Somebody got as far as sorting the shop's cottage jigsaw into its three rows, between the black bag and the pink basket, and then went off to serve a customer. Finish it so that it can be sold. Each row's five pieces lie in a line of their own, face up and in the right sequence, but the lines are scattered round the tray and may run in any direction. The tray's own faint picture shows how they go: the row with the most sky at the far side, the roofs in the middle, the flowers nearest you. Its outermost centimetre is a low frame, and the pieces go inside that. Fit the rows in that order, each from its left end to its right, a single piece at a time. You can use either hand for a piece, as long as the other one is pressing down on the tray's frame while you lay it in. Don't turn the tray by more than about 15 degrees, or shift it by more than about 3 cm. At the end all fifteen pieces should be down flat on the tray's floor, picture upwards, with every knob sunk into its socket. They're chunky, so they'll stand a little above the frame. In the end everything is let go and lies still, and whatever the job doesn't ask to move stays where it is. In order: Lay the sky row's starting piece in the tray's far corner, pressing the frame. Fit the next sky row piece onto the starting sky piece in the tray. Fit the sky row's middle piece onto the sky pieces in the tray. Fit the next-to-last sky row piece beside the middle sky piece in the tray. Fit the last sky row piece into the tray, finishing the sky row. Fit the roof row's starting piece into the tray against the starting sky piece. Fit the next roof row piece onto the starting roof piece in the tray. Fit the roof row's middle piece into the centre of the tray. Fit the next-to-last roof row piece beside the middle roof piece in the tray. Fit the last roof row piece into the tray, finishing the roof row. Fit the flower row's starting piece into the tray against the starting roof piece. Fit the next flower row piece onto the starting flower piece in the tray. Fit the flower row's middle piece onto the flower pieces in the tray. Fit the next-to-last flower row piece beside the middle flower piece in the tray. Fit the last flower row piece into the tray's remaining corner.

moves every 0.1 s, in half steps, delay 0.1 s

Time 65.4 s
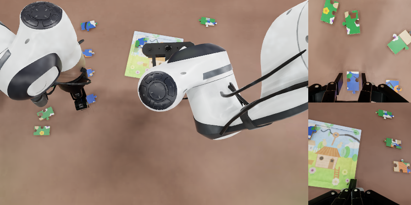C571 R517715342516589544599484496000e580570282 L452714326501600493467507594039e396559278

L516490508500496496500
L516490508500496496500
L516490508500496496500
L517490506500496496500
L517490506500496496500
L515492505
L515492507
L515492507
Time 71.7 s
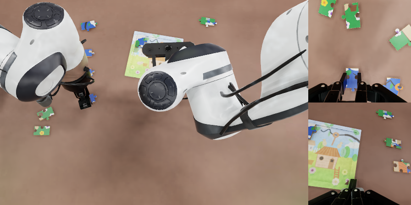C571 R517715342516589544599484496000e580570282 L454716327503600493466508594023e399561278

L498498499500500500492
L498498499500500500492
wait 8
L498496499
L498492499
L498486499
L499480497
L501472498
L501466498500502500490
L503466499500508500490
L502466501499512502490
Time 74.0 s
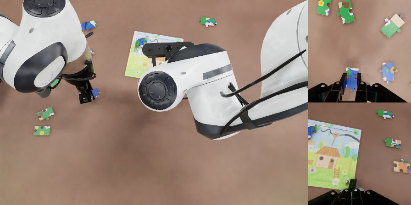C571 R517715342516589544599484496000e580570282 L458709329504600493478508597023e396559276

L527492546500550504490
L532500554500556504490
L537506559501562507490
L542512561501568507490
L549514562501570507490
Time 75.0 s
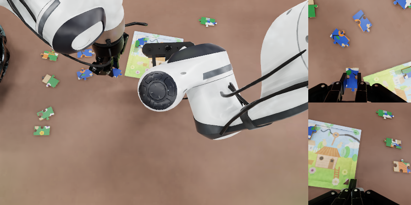C571 R517715342516589544599484496000e580570282 L474704345498600493557506582023e404567285

L555518572502578505490
L553518571499576506490
L551518570499574506490
L550520569499572506490
L548520568500568504490
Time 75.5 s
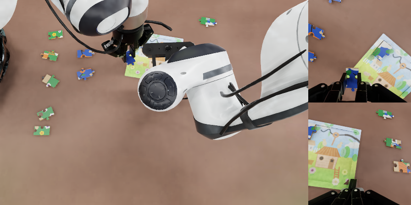C571 R517715342516589544599484496000e580570282 L484705355495600496590506544023e410575291

L543522564500562504490
L540524560500558504490
L536524556500552504490
L530526554500548504490
L526526549502540505490
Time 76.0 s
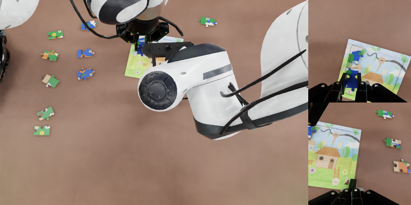C571 R517715342516589544599484496000e580570282 L492706363494600499600506505023e414584297

L521526545502534505490
L516526538500526504490
L511526534500522504490
L506524529501514503490
L501522527501510503490
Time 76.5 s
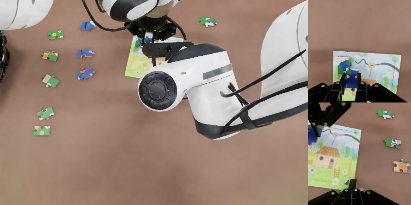C571 R517715342516589544599484496000e580570282 L497709368493600500599507486023e416590300

L497518521501506503490
L495514520
L496510518
L496510518
L494510517
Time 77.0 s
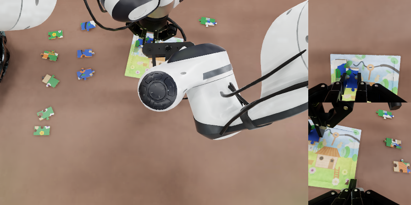C571 R517715342516589544599484496000e580570282 L497711369493600501598507482023e417592301

L494510517
L494510517
L494510517
L494510517
L494512517
L493510515
L496508509
L497506505
hold
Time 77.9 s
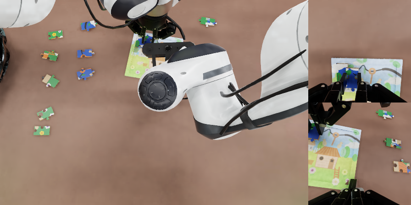C571 R517715342516589543599484496000e580570282 L497712371493600501598507482023e416593302

hold
hold
hold
hold
hold
hold
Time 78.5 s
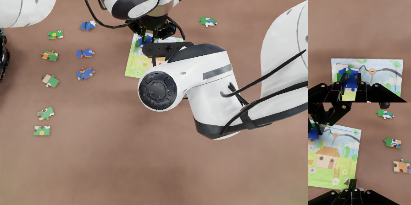C571 R517715342516589543599484496000e580570282 L496712371492600501598508481023e417593303

hold
hold
hold
hold
hold
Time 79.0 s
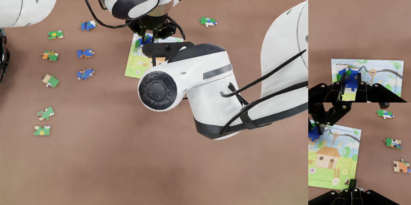C571 R517715342516589543599484496000e580570282 L497712371492600501598508482023e417594303

hold
L500500500
L500502500
L500504500
L501506503
L501506503
L501506503
L501506503
L501504503
L501504503
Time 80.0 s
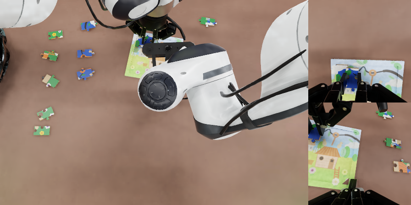C571 R517715342516589543599484496000e580570282 L497713371492600501598508482023e417594303

L501502503
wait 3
L501502503500498500490
L501504503
L501504503
L501504503
L502504501
hold
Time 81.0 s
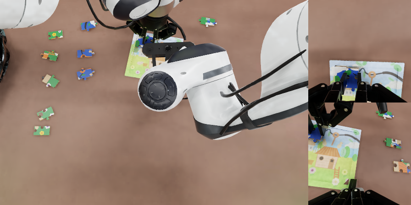C571 R517715342516589543599484496000e580570282 L497714371492600501598508483023e417595303

hold
L500502500
hold
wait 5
L500498500500500500514
L500498500500500500508
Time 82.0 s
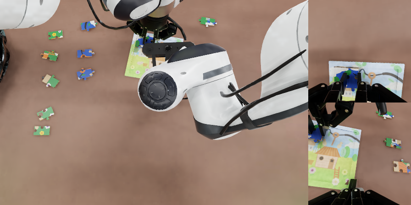C571 R517715342516589543599484496000e580570282 L497714372492600501598508483023e417596304

L500498500500500500508
hold
hold
hold
L498492499500500500519
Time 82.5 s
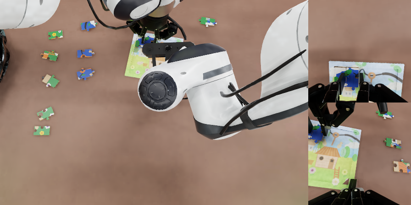C571 R517715342516589543599484496000e580570282 L497714372492600501598508483031e417596304

L498486499500500500519
L498476499500500500517
L498468499
L497462497
L495460496
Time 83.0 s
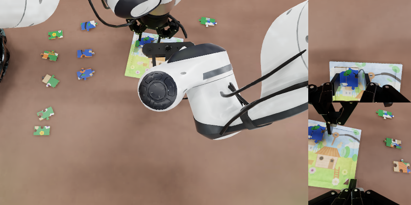C571 R517715342516589543599484496000e580570282 L498712372492600501598508483050e417596303

L493462492
L492468490497498501500
L488474488497492501500
L484478486498488499500
L480482482498480499500
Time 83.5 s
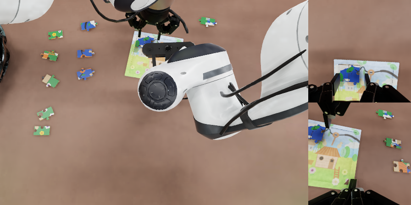C571 R517715342516589543599484496000e580570282 L497708373492600501599508485050e416593303

L471484478498474499500
L462486472498464499500
L457486465499458497500
L452486460498452495500
L449488457498446495500
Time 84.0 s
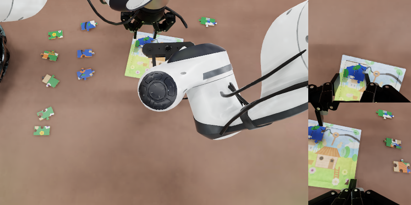C571 R517715342516589543599484496000e580570282 L493707371490600500599509505050e415590302

L443488452500440496500
L439490450500434496500
L435490446500428496500
L433490445501424494500
L428492445501422494500
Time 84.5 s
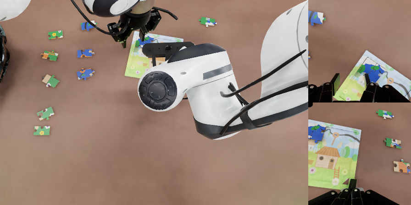C571 R517715342516589543599484496000e580570282 L485707366491600497589509544050e412583298

L427492444501420494500
L426492442501418494500
L426492442501418494500
L426492442503418495500
L427492442503420495500
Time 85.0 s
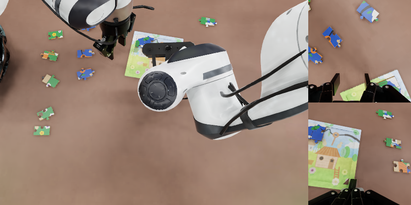C571 R517715342516589543599484496000e580570282 L473708360494600495555507583050e408574293

L431492444503422495500
L433494445502426492500
L438496449502430492500
L438496452501434494500
L446498455501440494500
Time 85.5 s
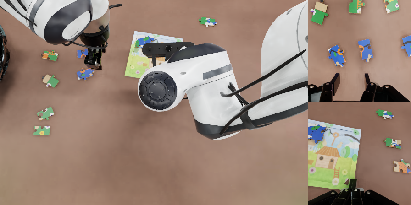C571 R517715342516589543599484496000e580570282 L462710354497600495511506599050e404568288

L451498458503446495500
L458500461503452495500
L464500464503458495500
L470500469501466494500
L475500473501472494500
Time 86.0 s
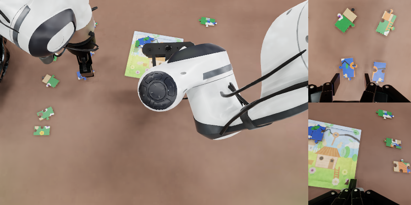C571 R517715342516589543599484496000e580570282 L455712349499600495480504598050e402565285

L479498479501480494500
L482496481501484494500
L488492483503490495500
L490490484503492495500
L491488485503494495500
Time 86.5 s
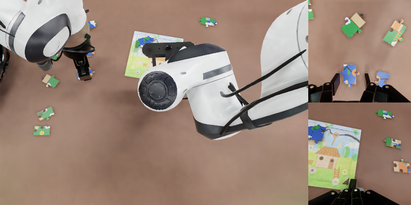C571 R517715342516589543599484496000e580570282 L452714348499600495471505596050e401565285

L491488485501496494500
L491488485501496494500
L491488485501496494500
L491488485501496494500
L491486485501496494500
L491486485503496495500
L491486485503496495500
L491486485503496495500
L491486485501496494500
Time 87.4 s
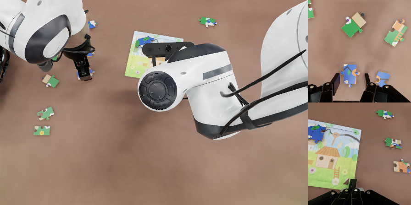C571 R517715342516589543599484496000e580570282 L453714348500600495470504595050e401565285

L491486487500496496500
L491488487
L492490488
L492492488
L492494488
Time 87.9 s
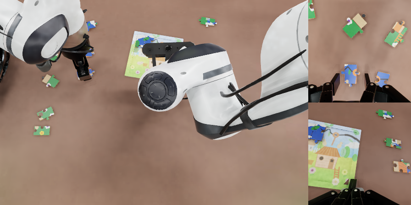C571 R517715342516589543599484496000e580570282 L452713347501600496469504595050e401564284

L494494489
L496494494
L497496497
hold
hold
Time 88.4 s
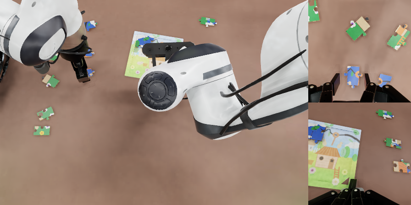C571 R517715342516589543599484496000e580570282 L452713346501600495468505595050e400563283

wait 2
L499504502501504498500
L501510503501506498500
L501510503501506498500
L501514503
L502516501
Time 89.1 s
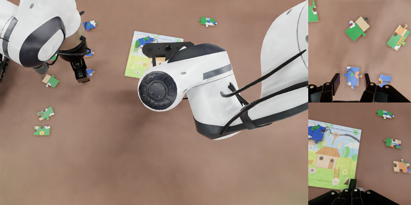C571 R517715342516589543599484496000e580570282 L451713346502600496469505595050e400563283

L502518501
L504518502
L505518503
L505518503
L505518503
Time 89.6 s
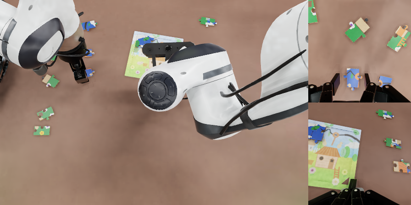C571 R517715342516589543599484496000e580570282 L451714346502600496469505595050e400563283

L505518503
L507516503
L507516503
L506516505
L506514505
L506512505
L506510505
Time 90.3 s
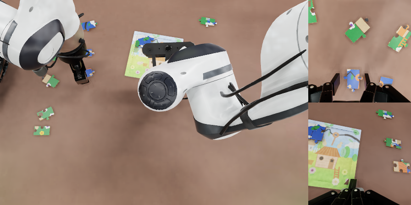C571 R517715342516589543599484496000e580570282 L451715345502600496470505595050e400564284

L506510505
L506510507
L506508507
L506508507
L506508507
L506508507
L506508507
L506506507
L506504507
L504502506
L500500504
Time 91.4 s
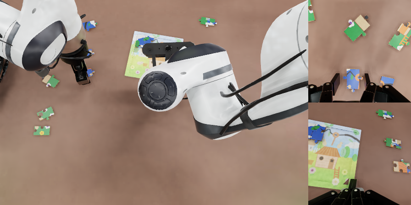C571 R517715342516589543599484496000e580570282 L451716346502600496470504595050e401565284

hold
hold
hold
hold
hold
L500498500500500500480
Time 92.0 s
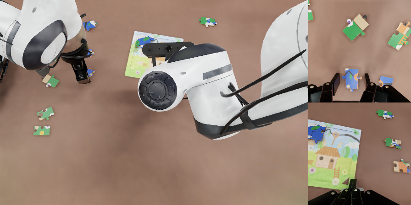C571 R517715342516589543599484496000e580570282 L451716346502600496470505595050e401565285

L500498500500500500480
L501498498500500500482
L501498498500500500493
L500498500500500500493
L500498500500500500493
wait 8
L498496499
L498494499
L498488499
L498482499
L498472499
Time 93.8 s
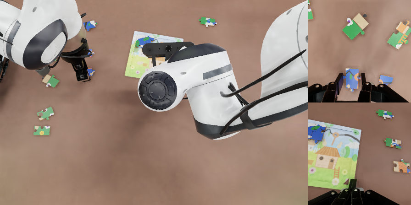C571 R517715342516589543599484496000e580570282 L452716347503600496470504595038e401565285

L499464497499504502490
L501462498499508502490
L502460501499514502490
L506466505501522503490
L509470509500528504490
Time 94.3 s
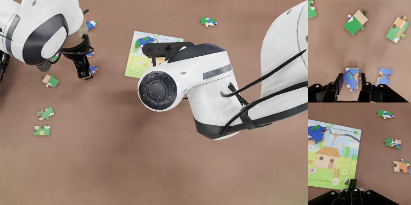C571 R517715342516589543599484496000e580570282 L454712347504600495474506596038e400564284

L516476514502536505490
L523478517502542505490
L532484521502550505490
L537490524502556505490
L543498531502562505490
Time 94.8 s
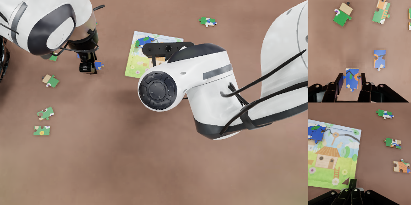C571 R517715342516589543599484496000e580570282 L460707349503600495498505600038e400564284

L548504535502566505490
L553508538502572505490
L556510541504574506490
L561510544504578506490
L563510544504580506490
